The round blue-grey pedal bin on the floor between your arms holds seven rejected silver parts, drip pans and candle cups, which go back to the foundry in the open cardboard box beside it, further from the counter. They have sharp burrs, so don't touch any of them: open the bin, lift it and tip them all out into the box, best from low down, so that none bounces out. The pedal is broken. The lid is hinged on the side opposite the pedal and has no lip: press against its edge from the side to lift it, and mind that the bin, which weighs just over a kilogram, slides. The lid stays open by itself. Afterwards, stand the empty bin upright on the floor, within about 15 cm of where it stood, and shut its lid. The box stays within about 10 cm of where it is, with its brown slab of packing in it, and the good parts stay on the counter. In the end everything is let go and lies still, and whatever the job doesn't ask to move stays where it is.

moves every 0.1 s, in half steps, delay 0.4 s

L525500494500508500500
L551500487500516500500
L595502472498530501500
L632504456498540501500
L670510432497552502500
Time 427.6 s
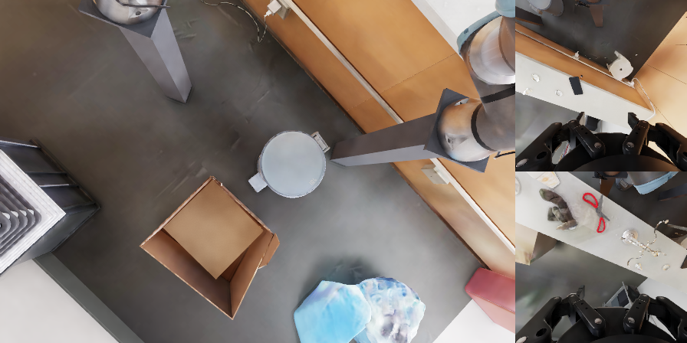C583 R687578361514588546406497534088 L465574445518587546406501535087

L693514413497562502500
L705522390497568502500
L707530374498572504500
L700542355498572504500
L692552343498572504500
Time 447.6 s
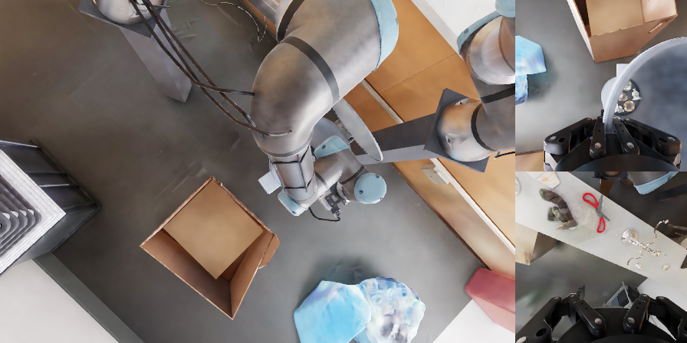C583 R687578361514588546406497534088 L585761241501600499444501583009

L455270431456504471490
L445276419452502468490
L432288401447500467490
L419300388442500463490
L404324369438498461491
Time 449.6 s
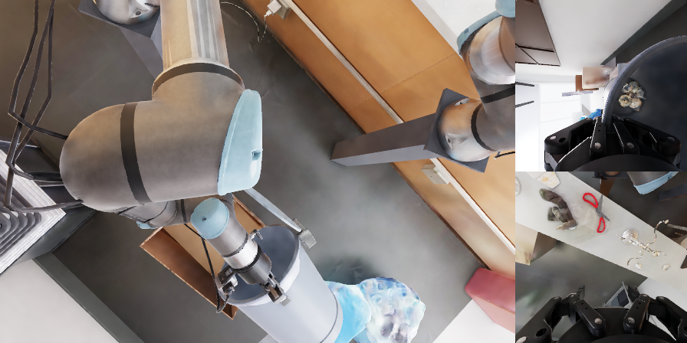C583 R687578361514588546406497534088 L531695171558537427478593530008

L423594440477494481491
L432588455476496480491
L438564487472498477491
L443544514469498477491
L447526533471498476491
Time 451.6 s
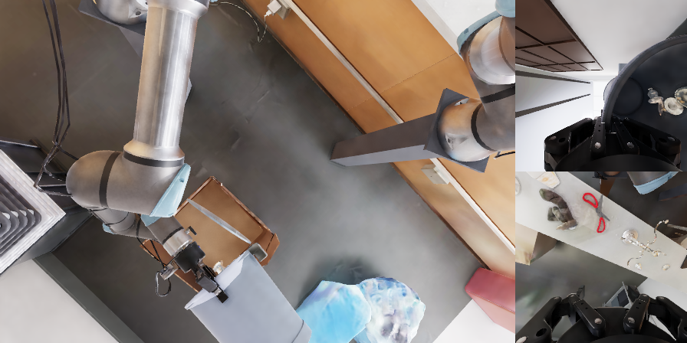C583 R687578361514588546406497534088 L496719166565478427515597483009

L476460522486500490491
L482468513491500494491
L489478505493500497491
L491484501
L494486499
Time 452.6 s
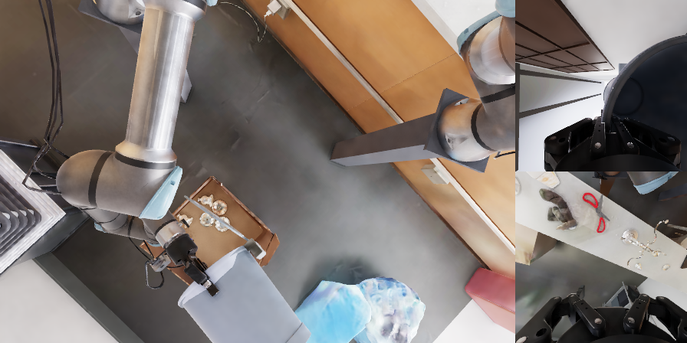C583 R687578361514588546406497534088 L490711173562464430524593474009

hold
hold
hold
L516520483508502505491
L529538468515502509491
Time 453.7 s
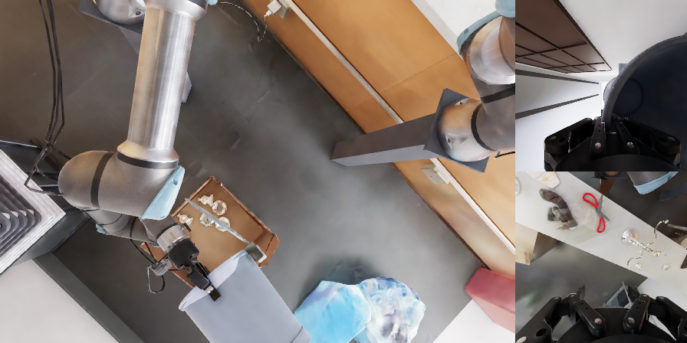C583 R687578361514588546406497534088 L493713168563470428520595478009

L618408504549502545491
L621378555542502537491
L628364597536504532491
L634358622531506528491
L640366642531508528491
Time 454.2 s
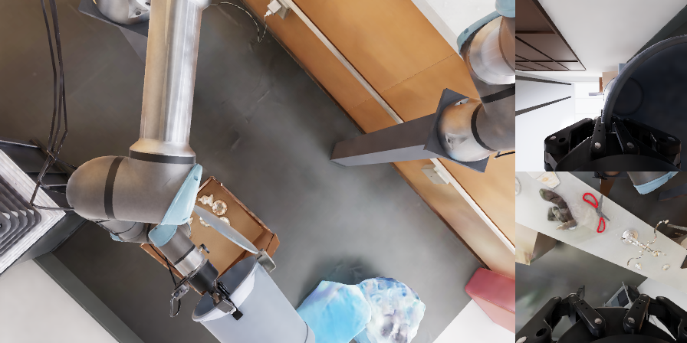C583 R687578361514588546406497534088 L508717154565506424497600505009

L643374651533510527491
L646392664537510529491
L648406670541512531491
L651432679545512535491
L651454686549512538491
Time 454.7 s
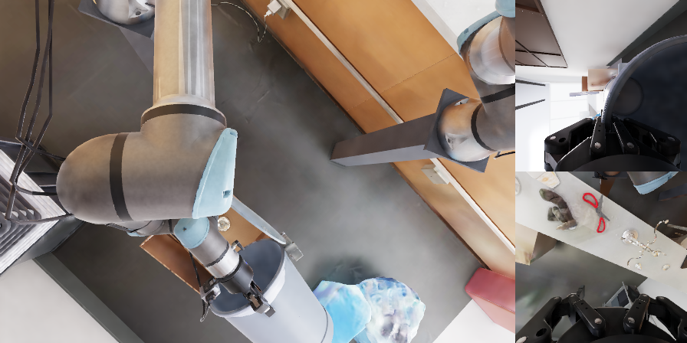C583 R687578361514588546406497534088 L525700164560530426482595524009

L649488690555512539491
L647516691559510541491
L639554687564510543491
L632586682565508544491
L618620664564506543491
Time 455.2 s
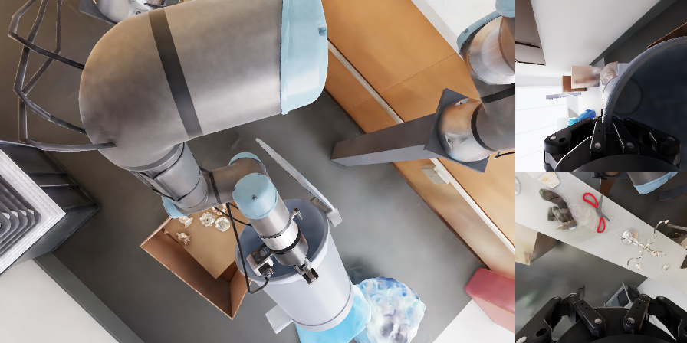C583 R687578361514588546406497534088 L547686188549554431469584544008

L606646653564504543491
L591674632559502539491
L575698618558500537491
L561714599552498534491
L552724583547496530491
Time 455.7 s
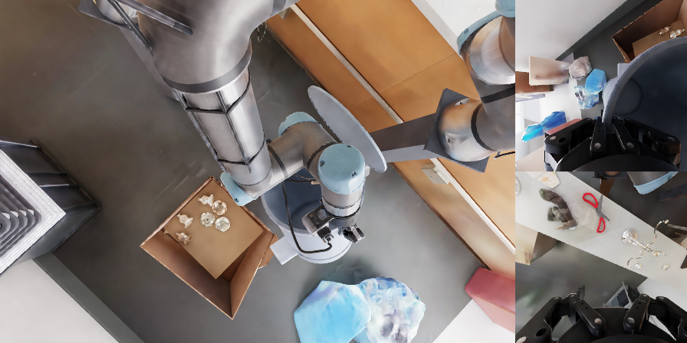C583 R687578361514588546406497534088 L570694217528584454456554572008

L539734567542496526491
L532738555538494523491
L523742545533494519491
L518746536529494520491
L512746528524494516491
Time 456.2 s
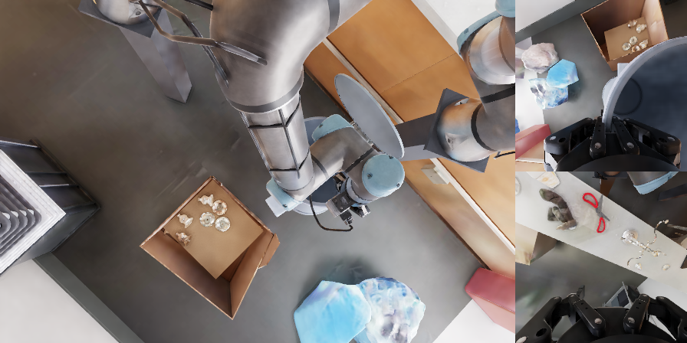C583 R687578361514588546406497534088 L582723234511597481448522583008

L508748524521492515491
L503748517519492512491
L501750513515492509491
L499742510511494507491
L498736508510494505491
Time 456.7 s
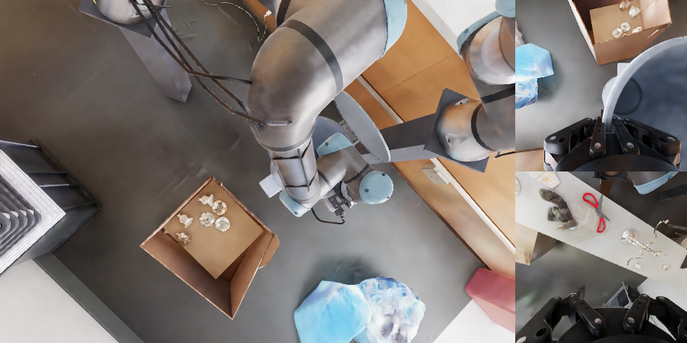C583 R687578361514588546406497534088 L585759239501600497445503583008

L495710508508496505491
L495684508507498503491
L494650506
L494622506
L494596506
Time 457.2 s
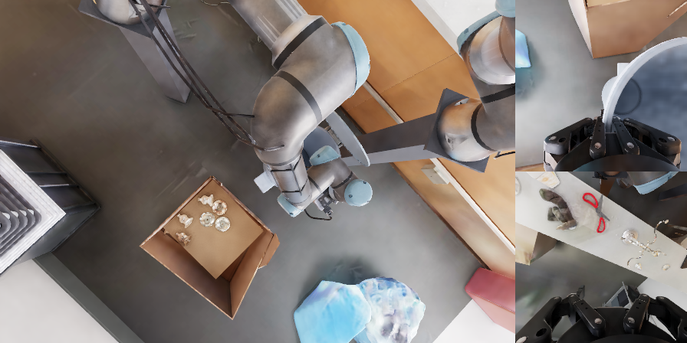C583 R687578361514588546406497534088 L586795240496600504442494581009

L497576507
L497552507
L497534507
L497522507
L497514507
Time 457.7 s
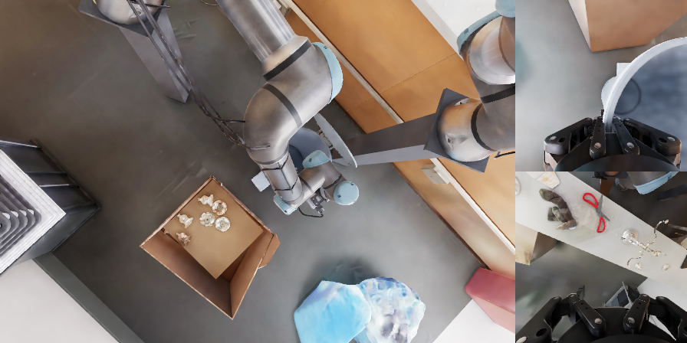C583 R687578361514588546406497534088 L586816240495600506441492580009

L499510506
L497508507
L497508507
L497506507
L496506505
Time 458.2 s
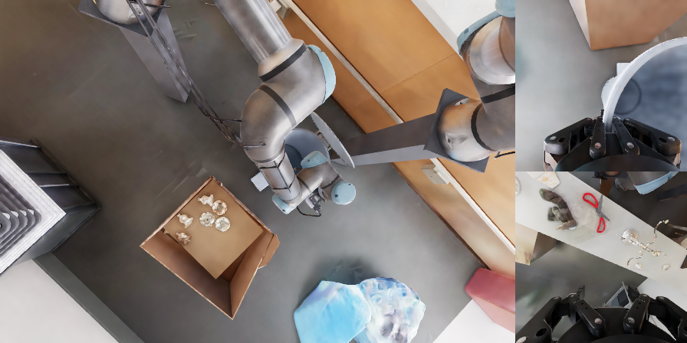C583 R687578361514588546406497534088 L586821240495600506441492580009

L497504507
L497504507
L497504507500498500530
L497504507500498500530
L497504507500498500530
L497504507501500502530
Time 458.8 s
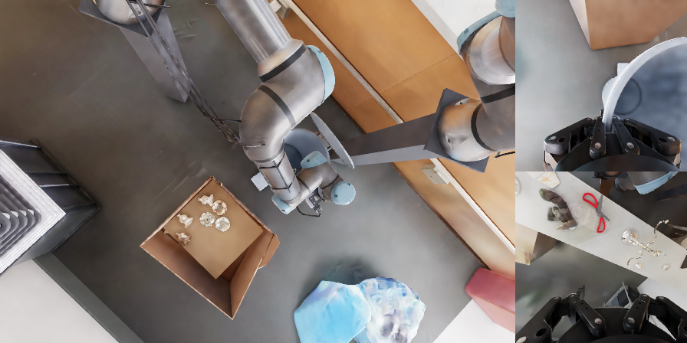C583 R687578361514588546406497534088 L586821240495600506441492581009

L498502504500500500525
L500498500500500500510
hold
hold
hold
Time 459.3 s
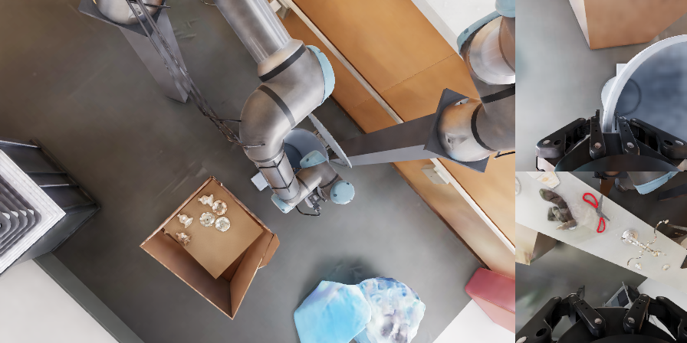C583 R687578361514588546406497534088 L585822241495600506441492580034

L502496496
L502496496
L502496496
L503498498
L503478498
L502458496
L502424496
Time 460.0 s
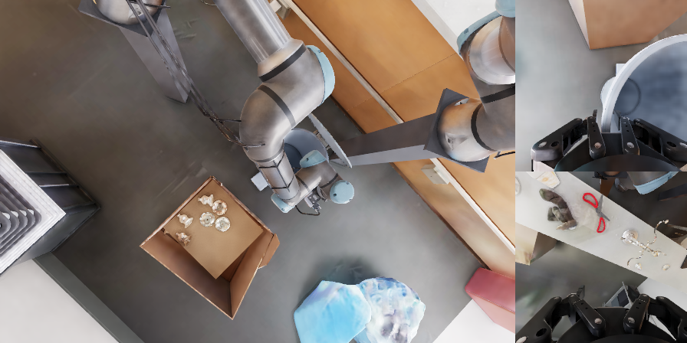C583 R687578361514588546406497534088 L585822241495600506441492580039

L504396495
L506360494
L506334491498500497500
L507308493494500490461
L510290494491500485461
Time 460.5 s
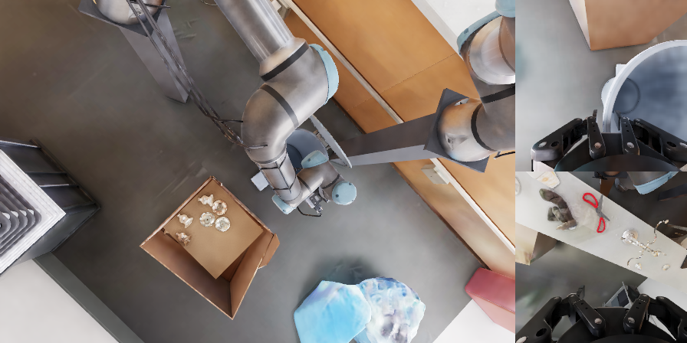C583 R687578361514588546406497534088 L586817240495600506441492580039

L511280495488500477461
L512274497486502473490
L522274510485502469470
L533276519483502466484
L561300554483502466500
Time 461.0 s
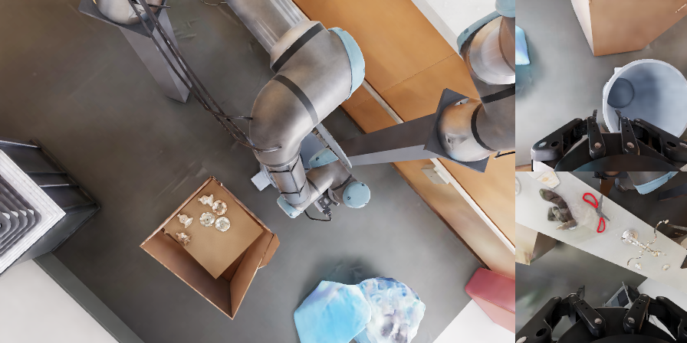C583 R687578361514588546406497534088 L587792239498600504441496580034

L587326583483502466500
L599372622487502471500
L604410649490502473500
L573452667493502481500
L540482675496502486500
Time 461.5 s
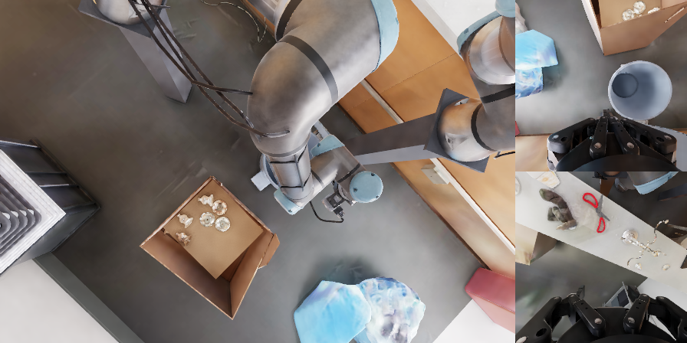C583 R687578361514588546406497534088 L592758241514599496442512581000

L500504667497502492500
L471518654
L440524605
L421526558
L410524511501500502500
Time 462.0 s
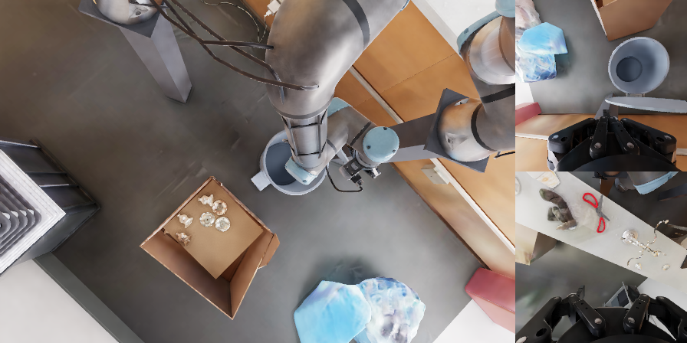C583 R687578361514588546406497534088 L605745262527596490445523580000

L404522475502498503500
L401528451504498510500
L398534438506498513500
L394550427507498519500
L386564422509498523500
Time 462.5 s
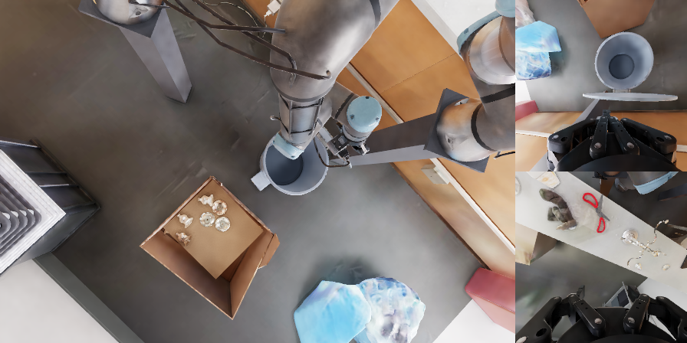C583 R687578361514588546406497534088 L597748276528596490446524580000

L381586418511498529500
L377604416512498530500
L381622418513498532500
L386638422513498532500
L397652432511498529500
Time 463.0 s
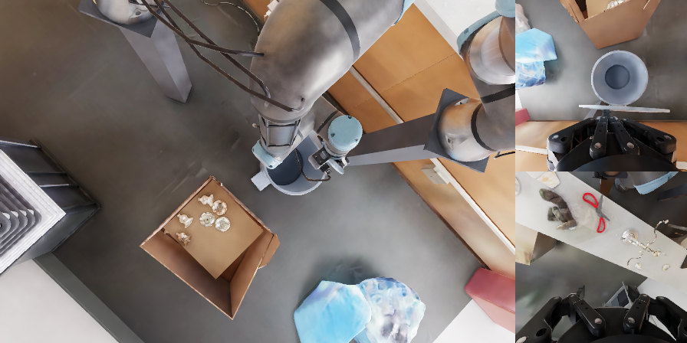C583 R687578361514588546406497534088 L582754266521597492443518580000

L405662439510500524500
L422666450506500517500
L434668458505500511500
L450656472503500505500
L462642481
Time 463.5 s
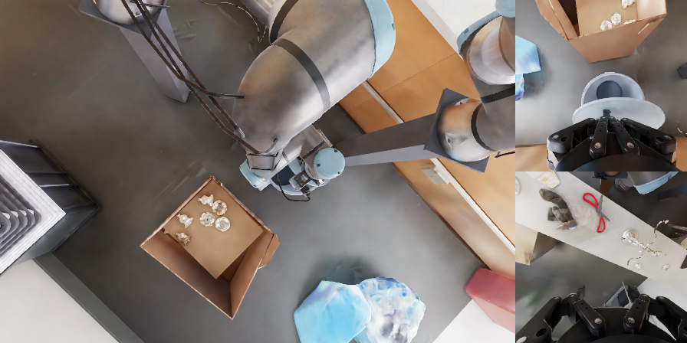C583 R687578361514588546406497534088 L565771254506600498440505580000

L473614491
L483590496
L488560500
L492538503
L495524503
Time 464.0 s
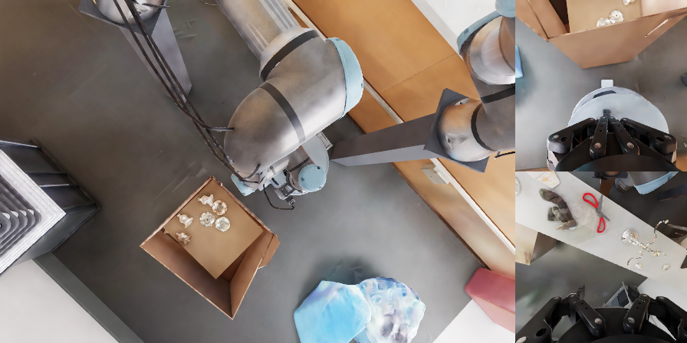C583 R687578361514588546406497534088 L556794247500600500440500580000

L495514503
L496510505
L496508505
L498504504
L497502502
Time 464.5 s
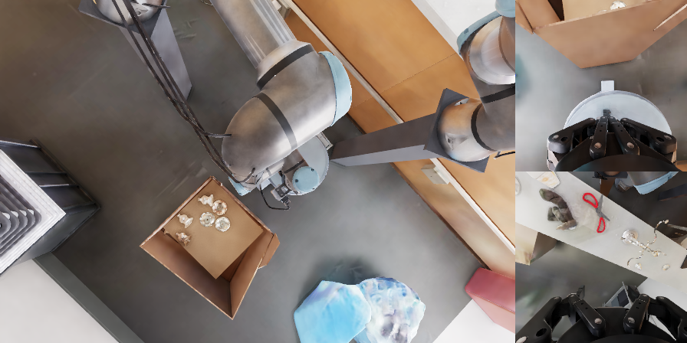C583 R687578361514588546406497534088 L555802247500600500440500580000

L497470502501500502517
L497440502501500502517
L497388502501500502540
L502344496498500501540
L502320496497500499540
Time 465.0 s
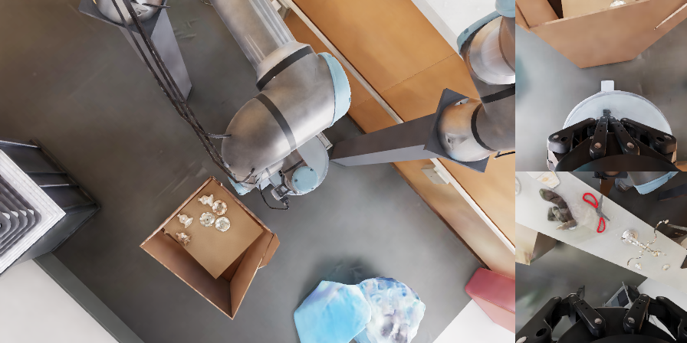C583 R687578361514588546406497534088 L555803247500600500440500580000

L503308498497500499540
L502328499499500498540
L503350501500500500540
L503394501500500500540
L503430501500500500534
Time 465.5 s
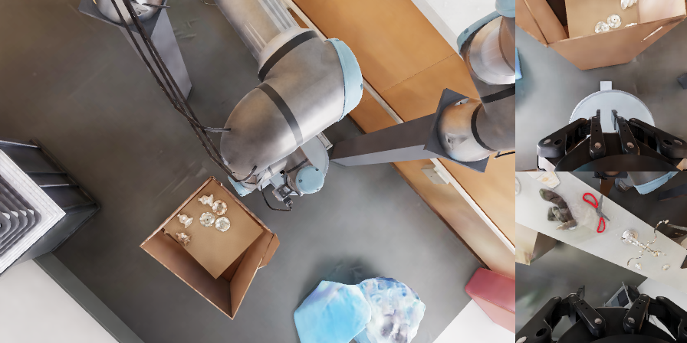C583 R687578361514588546406497534088 L554788247499600501440499580032

L502458499500500500525
L502476499500500500514
L502484499500500500505
L502490499
L502494499
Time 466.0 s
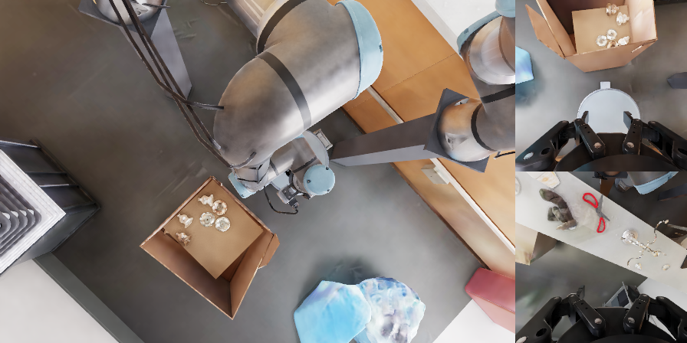C583 R687578361514588546406497534088 L554769247500600501440499580078

hold
hold
hold
L500504500
L500504500
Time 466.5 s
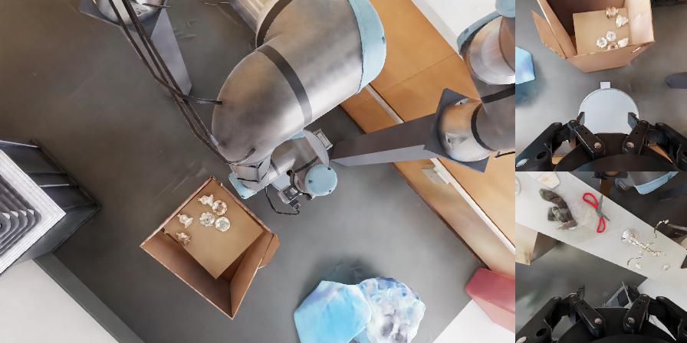C583 R687578361514588546406497534088 L554766247500600501440499580087

L500504500
L500504500
L499504503
hold
hold
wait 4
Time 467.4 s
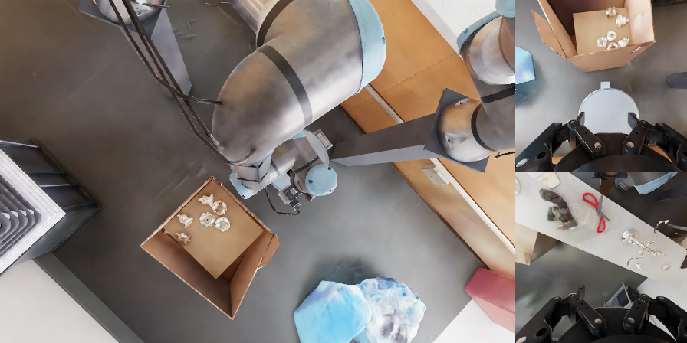C583 R687578361514588546406497534088 L554766247500600501440499580087

hold
hold
hold
hold
hold
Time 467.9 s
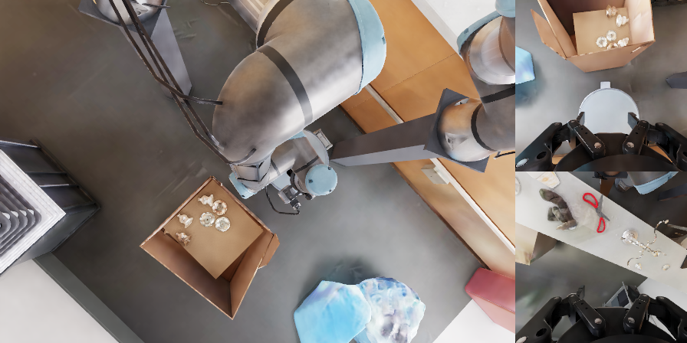C583 R687578361514588546406497534088 L554766247500600501440499580087

hold
hold
hold
hold
hold
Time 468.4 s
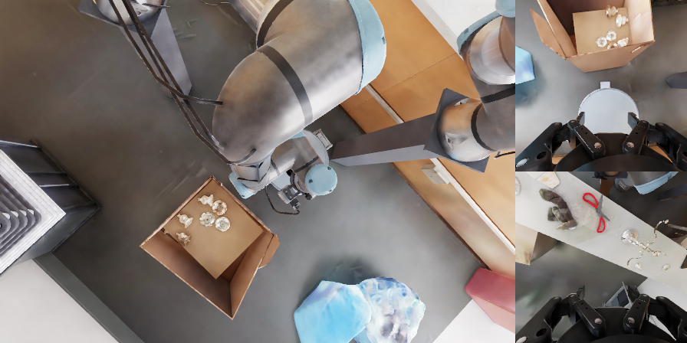C583 R687578361514588546406497534088 L554766247500600501440499580087

done
